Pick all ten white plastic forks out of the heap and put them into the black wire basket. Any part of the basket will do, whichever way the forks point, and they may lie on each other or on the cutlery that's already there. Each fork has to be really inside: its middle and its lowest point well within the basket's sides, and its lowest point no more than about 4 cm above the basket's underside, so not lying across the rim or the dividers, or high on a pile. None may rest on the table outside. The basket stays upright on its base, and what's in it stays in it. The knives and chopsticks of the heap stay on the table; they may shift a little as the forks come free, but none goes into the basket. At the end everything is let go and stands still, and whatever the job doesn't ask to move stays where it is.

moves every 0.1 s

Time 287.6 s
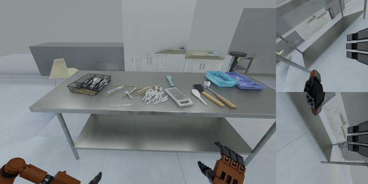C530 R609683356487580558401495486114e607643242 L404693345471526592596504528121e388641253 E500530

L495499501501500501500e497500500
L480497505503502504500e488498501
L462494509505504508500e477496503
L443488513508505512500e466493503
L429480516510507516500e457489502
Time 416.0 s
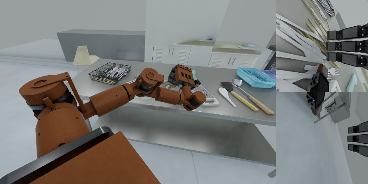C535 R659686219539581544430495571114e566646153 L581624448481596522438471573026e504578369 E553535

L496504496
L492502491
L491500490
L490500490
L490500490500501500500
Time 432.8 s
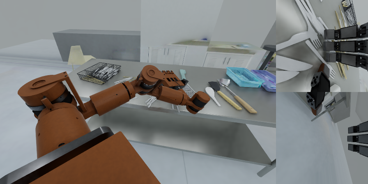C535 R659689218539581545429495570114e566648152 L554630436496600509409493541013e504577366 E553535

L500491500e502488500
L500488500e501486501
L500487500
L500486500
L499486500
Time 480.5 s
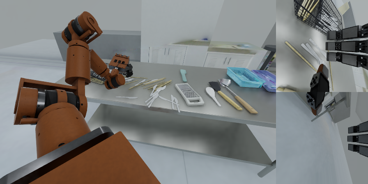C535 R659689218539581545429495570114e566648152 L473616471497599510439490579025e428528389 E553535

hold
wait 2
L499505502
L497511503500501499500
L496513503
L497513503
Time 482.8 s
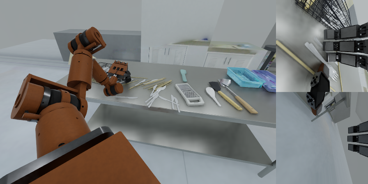C535 R659689218539581545429495570114e566648152 L470630473499600510440492580013e428541394 E553535

Le507496500
L500498500
L500498500
L500498500
L500498500
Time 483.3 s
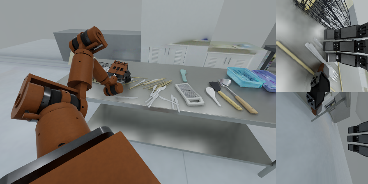C535 R659689218539581545429495570114e566648152 L470630473499600510440491580013e430540394 E553535

L501497500
L501497500
L500498500
L500498500e507496499
L501497500e508495499
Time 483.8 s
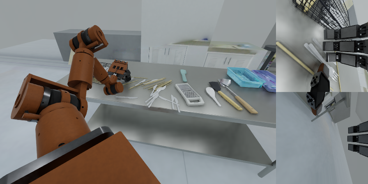C535 R659689218539581545429495570114e566648152 L470628473499600510440492580013e431538393 E553535

L500497500
L500495500
L500492500
L501488500
L501486500
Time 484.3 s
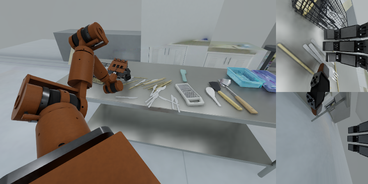C535 R659689218539581545429495570114e566648152 L470625473499600510440491580013e432534392 E553535

L501486500
L500486500
L500485500
L501489500e508489495
L501495500e508495498
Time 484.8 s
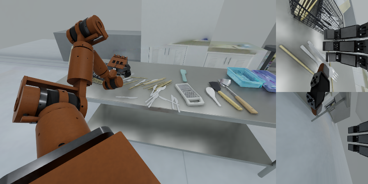C535 R659689218539581545429495570114e566648152 L471618473499599510440491580013e433528389 E553535

hold
hold
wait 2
L499499502e498500500
L495495506501498501500e494500500
L489490511503496501500e488501499
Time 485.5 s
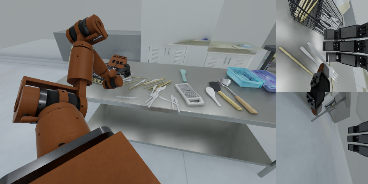C535 R659689218539581545429495570114e566648152 L469617475498599510439490579013e432528389 E553535

L484483517504495501500e481501499
L478480521504493502500e475502497
L473478524505491502500e471505497
L468477525505490502500e468508497
L465476525504489502500e466510495
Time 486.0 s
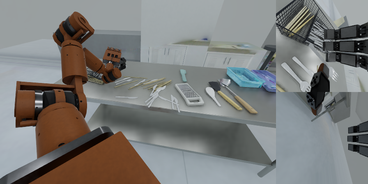C535 R659689218539581545429495570114e566648152 L454606487490598518428480567013e418531387 E553535

L462477525503488503500e465514495
L460481523503488503500e466519495
L459487520501488503500e468525496
L460490519500487503500e471528497
L465493516499488502500e476532498
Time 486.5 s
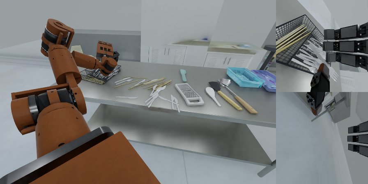C535 R659689219539581545429495570114e566648152 L432598498478596517417472548013e402543385 E553535

L469500513497489503500e481534499
L474505511495490504500e488536501
L481508510494491503500e494536502
L488509509494493503500e500535504
L496509507494494504500e505533504
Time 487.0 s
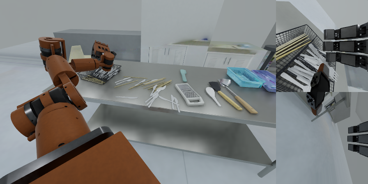C535 R659689219539581545429495570114e566648152 L420601504467594502412468536013e397561386 E553535

L502509507493496504500e510531506
L507510506493497504500e513527506
L512505506494498503500e516523507
L516504505494500503500e516519506
L517503504495501504500e516516506
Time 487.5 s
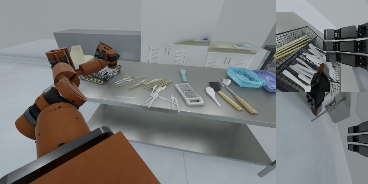C535 R659689219539581545429495570114e566648152 L424605506459591489414465536013e403573389 E553535

L515500504496500503500e516512505
L514500503497501502500e514509504
L511499502498501502500e510506503
L506500501e507503502
L503500501e503501501
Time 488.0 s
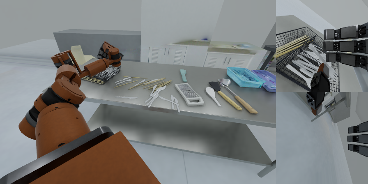C535 R659689219539581545429495570114e566648152 L430604508455588486415463539013e410577391 E553535

hold
hold
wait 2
L499506500
L499512500
L499514500
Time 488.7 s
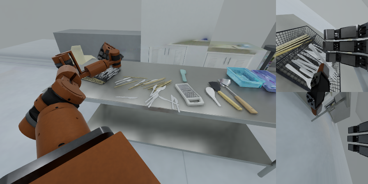C535 R659689219539581545429495570114e566648152 L430607508455588486415463539013e410578391 E553535

L499513500
L499512500
L499512500
L499511499
L499509499
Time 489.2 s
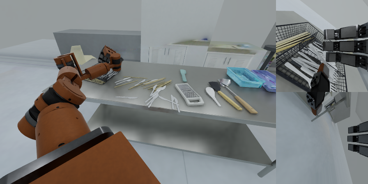C535 R659689219539581545429495570114e566648152 L429613508455588486415463539013e410580390 E553535

L499504500500499500513
L500501500500499500513
hold
hold
hold
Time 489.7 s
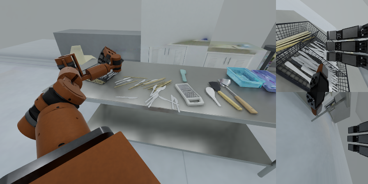C535 R659689219539581545429495570114e566648152 L429615508455588485415463539025e411581390 E553535

hold
L500494500
L500488500
L500486500
L500486500
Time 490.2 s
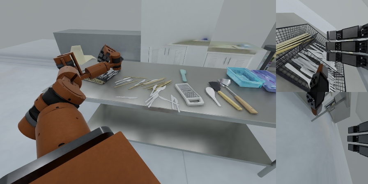C535 R659689219539581545429495570114e566648152 L429610508455588485415463538025e410579391 E553535

L500486500
L500490500
L500495500
L501499500
hold
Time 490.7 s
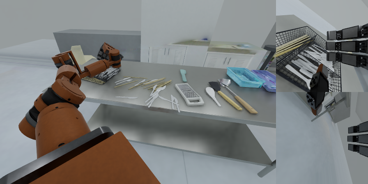C535 R659689219539581545429495570114e566648152 L429606508455588485415463538025e410578391 E553535

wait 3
L502500500501501500500e499499500
L510499498502503499500e497497499
L521499496504506497500e495494499
L530500492506508495500e493492498
L536502487506510494500e491490497
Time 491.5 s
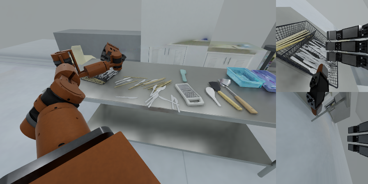C535 R659689219539581545429495570114e566648152 L440607505460592496417466544025e407575390 E553535

L540505482506512493500e489489496
L542509476506514491500e488488495
L542514470504515490500e487487494
L539517465502515489500e487487494
L533518462500514489500e487488493
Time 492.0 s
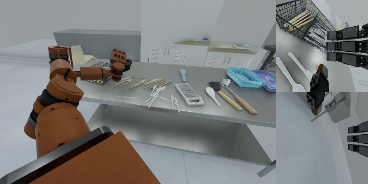C535 R659689219539581545429495570114e566648152 L462614489480597511426478563025e401569387 E553535

L528519460499512489500e488489493
L523519460498511490500e490490494
L517516465497509491500e491491494
L511511473498506493500e493494496
L506506484499503496500e496497498
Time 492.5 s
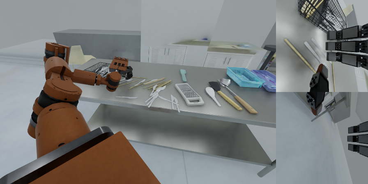C535 R659689219539581545429495570114e566648152 L472622471498600509435492575025e396564384 E553535

L502502495e498498499
hold
hold
hold
hold
L497505502
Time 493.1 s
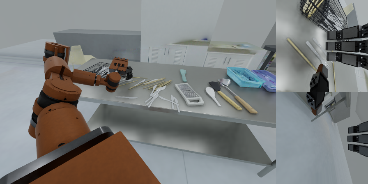C535 R659689219539581545429495570114e566648152 L472622471499600508435493575025e396564384 E553535

L495510504
L494512505
L495511505
L497512503
L499514500
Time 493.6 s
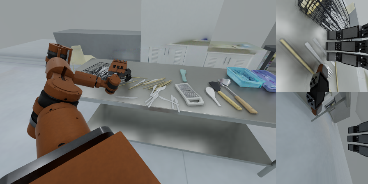C535 R659689219539581545429495570114e566648152 L470627473499600509435493575025e397565385 E553535

L500511499
L500508500
L500505500500500501494
L500503500500500501494
L500502500500500500496
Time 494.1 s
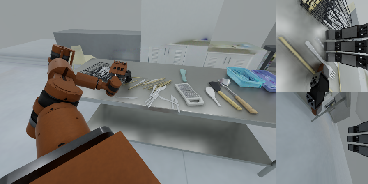C535 R659689219539581545429495570114e566648152 L470630473500600509435493575016e398567386 E553535

L500502500500500500494
hold
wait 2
L499500500
L500499500
L500498500
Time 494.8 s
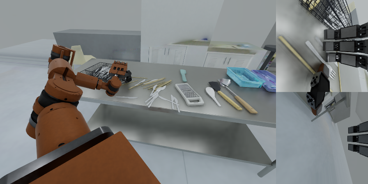C535 R659689219539581545429495570114e566648152 L470630473500600509435493575013e398567386 E553535

L500498500
L500498500
L500498500
L500498500
L500498500
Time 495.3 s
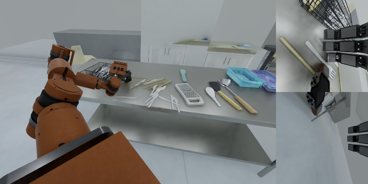C535 R659689219539581545429495570114e566648152 L470630473499600509435492575013e398566385 E553535

L500498500
L500497500
L500497500
L500497500
L500497500
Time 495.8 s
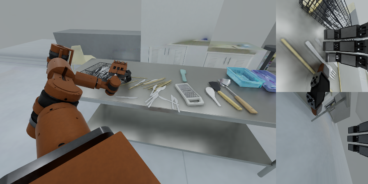C535 R659689219539581545429495570114e566648152 L469629473498600509435492575013e397566385 E553535

L500494501
L501492500
L501489500
L500487500
L500485501
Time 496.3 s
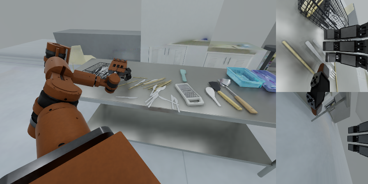C535 R659689219539581545429495570114e566648152 L469624473498600508435492575013e396564384 E553535

L500485501
L500485500
L500490500
L501496500
hold
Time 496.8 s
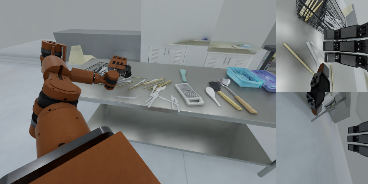C535 R659689219539581545429495570114e566648152 L469619473498600509435492575013e394562383 E553535

hold
hold
L500505500500505500512
L500510500500509500512
L500511500500509501500
L499506500500505501500
